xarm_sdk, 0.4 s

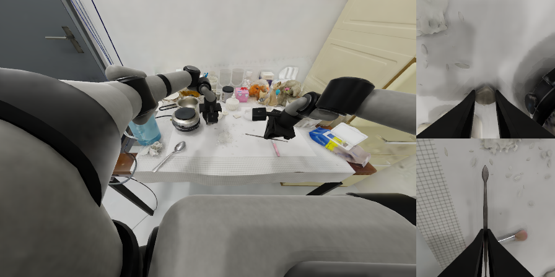R 401 -169 76, 21 20 -96, 97 -19 17, 5. L 567 52 12, 0 1 -100, -11 99 1, 27. Base. Camera 61 59 413, 69 0 -72, 1 -100 0
right.set_servo_cartesian([400.7, -168.5, 75.7, 170.0, -13.7, 81.4])
right.set_gripper_position(50)
left.set_servo_cartesian([566.8, 52.5, 12.1, 179.7, 0.0, -173.8])
left.set_gripper_position(260)
base.move(0.0, 0.0, 0.0)

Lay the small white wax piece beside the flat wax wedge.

right.set_servo_cartesian([400.6, -168.5, 75.7, 170.0, -13.7, 81.5])
right.set_gripper_position(0)
left.set_servo_cartesian([566.5, 51.4, 10.8, 179.8, 0.2, -174.0])
left.set_gripper_position(164)
base.move(0.1, -0.1, 0.0)
